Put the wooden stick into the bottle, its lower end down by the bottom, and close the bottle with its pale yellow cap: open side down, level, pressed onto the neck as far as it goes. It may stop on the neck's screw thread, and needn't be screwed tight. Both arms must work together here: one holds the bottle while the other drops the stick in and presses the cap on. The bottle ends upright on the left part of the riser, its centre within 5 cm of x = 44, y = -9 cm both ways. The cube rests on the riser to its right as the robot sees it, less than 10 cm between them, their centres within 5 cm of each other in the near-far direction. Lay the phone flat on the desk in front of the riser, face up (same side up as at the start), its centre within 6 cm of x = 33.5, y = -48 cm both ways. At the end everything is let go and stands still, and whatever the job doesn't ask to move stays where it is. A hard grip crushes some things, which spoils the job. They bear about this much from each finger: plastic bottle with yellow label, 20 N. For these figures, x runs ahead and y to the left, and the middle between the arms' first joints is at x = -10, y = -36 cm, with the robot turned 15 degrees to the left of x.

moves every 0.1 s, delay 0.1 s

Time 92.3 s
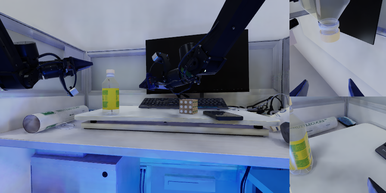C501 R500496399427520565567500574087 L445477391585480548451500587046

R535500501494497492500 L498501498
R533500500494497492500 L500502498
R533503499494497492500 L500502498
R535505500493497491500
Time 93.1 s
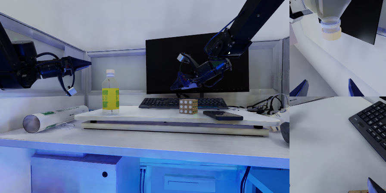C501 R528499402433545559565497576087 L445477391586480547452501588046

R530511498492497493500
R524509497493496494500
R519508496494496495500
R515506496495497496500
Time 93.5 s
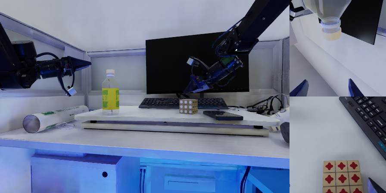C501 R540503403437556555564497577087 L445477391586480547452501588046

R511505496495497498500
R507503497496498499500
R506503496497498499500
R505502497498498499500
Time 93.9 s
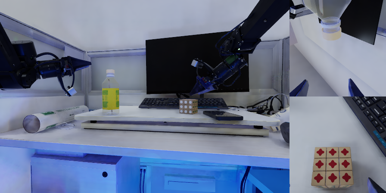C501 R545505403439560551563498578087 L445477391586480547452501588046

R506502498498498499500
R506502498497499499500
R506502497497499499500
R505502497497499499500
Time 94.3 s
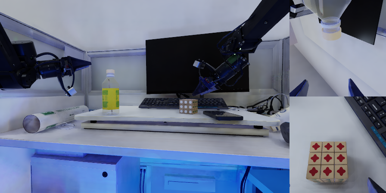C501 R548505404440562550562498578087 L445477391586480547452501588046

R502502497
R500501497
R499500497
R499500497
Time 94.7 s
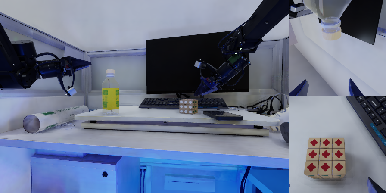C501 R549506404440563549562498578087 L445477391586480547452501588046

R499500497
R499500498
hold
hold
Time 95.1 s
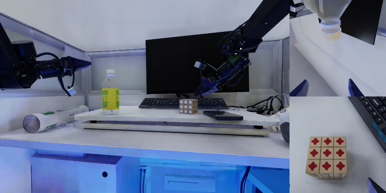C501 R549506403440564548562499578087 L445477391586480547452501588046

hold
R497501500499500499500
R495504501498500497500
R491513505496501495500
R486520508495501494500
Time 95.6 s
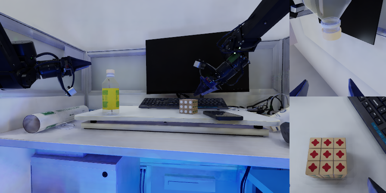C501 R548506404441565548562499579087 L445477391586480547452501588046

R490516505496501496500
R493514505498502498500
R495511507
R494512509
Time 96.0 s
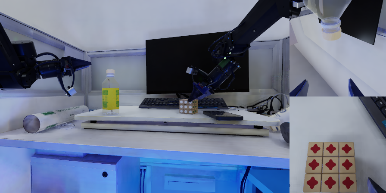C501 R544512406444569545562499579087 L445477391586480547452501588046

R492510507
R494507506
R497505506
R498505506
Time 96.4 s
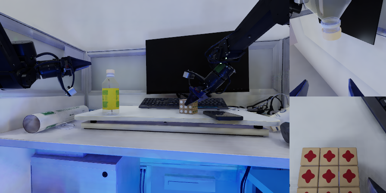C501 R541515407444570545562499579087 L445477391586480547452501588046

R497506505
R495507505
R496506505
R498503504
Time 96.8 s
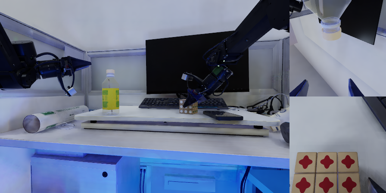C501 R540517409444570545562499578087 L445477391586480547452501588046

R500501502
R501500502
hold
hold
hold
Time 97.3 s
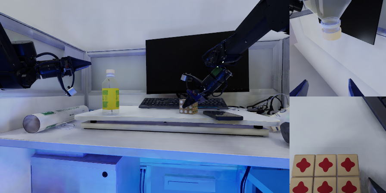C501 R540518409444570545562499578087 L445477391586480547452501588046

hold
hold
hold
R500500500500500500492
R500501500500500500492
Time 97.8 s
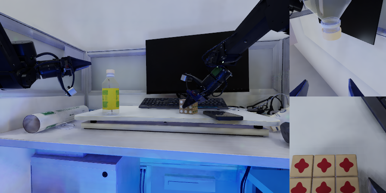C501 R540518409445570546563499578085 L445477391586480547452501588046

R500500500500500500484
R500500500500500500484
R500501500499500500484
R500501500499500500484
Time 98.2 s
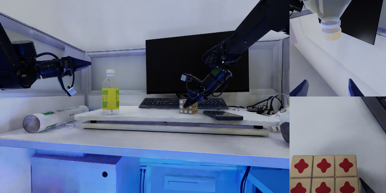C501 R540518410445570546563498578064 L445477391586480547452501588046

R500501499499500500484
R500501499500500500484
R500501499500500500492
R500501499499500500492
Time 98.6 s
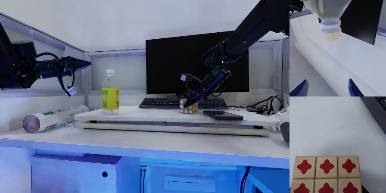C501 R540518410445570546563498578057 L445477391586480547452501588046

R497496498499500500492
R494492498
R481487497500502500490
R469481496501504501490
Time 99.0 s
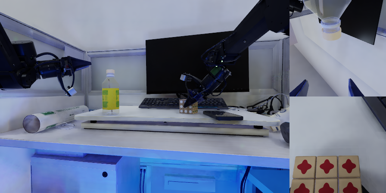C501 R539517409446571545564500577057 L445477391586480547452501588046

R474482498502503501490
R473485500503505501490
R473490500503509501490
R466490500503510501490
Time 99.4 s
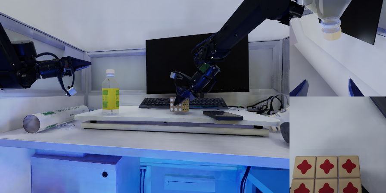C501 R528516407449572546568501574057 L445477391586480547452501588046

R459486500504509502490
R461486500504510502490
R464487501504511502490
R479488503504508502490
